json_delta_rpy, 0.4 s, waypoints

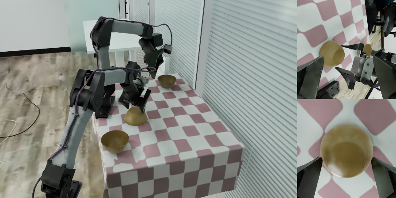R 178 228 66, 22 50 -84, 92 -40 0, 86. L 257 348 211, 51 -65 -57, -2 -67 75, 86. Camera 336 -804 725, -8 86 -50, 100 9 0

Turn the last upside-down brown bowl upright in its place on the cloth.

{"right": {"position": {"x": 0.7, "y": -0.5, "z": 0.0}, "rotation": {"roll": 0.1, "pitch": -0.1, "yaw": 0.0}, "grip": 0.54}, "left": {"grip": 1.00}}
